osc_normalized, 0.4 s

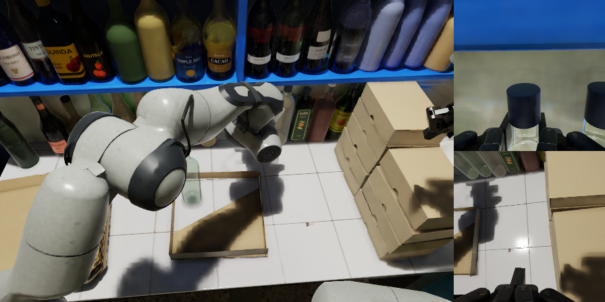R 330 -460 481, 31 13 -94, 0 -99 -14, 0. L 749 -105 250, 98 10 -19, 10 -100 0, 29. Camera -110 -21 962, 64 -1 -77, -2 -100 0

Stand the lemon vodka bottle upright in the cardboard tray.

[0.000, 0.000, 0.000, 0.000, 0.000, 0.000, 1.00, -0.003, -0.001, -0.005, 0.000, 0.000, 0.000, 1.00]
